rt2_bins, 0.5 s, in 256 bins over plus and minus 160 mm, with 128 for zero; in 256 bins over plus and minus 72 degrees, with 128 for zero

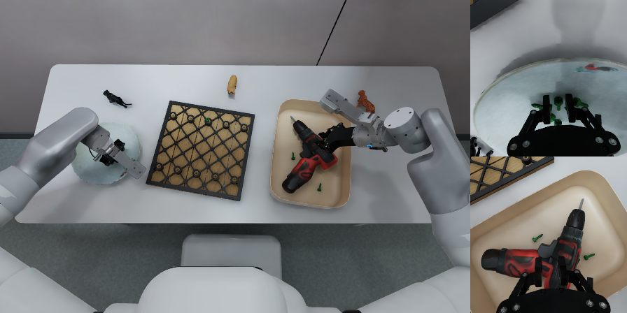R 439 -267 172, 29 41 -87, 81 -58 0, 21. L 433 374 27, 8 11 -99, -84 55 -1, 20. Camera 138 -9 909, 32 -1 -95, 0 -100 1

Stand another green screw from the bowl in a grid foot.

0 128 128 128 128 128 128 183 128 128 122 128 128 128 199
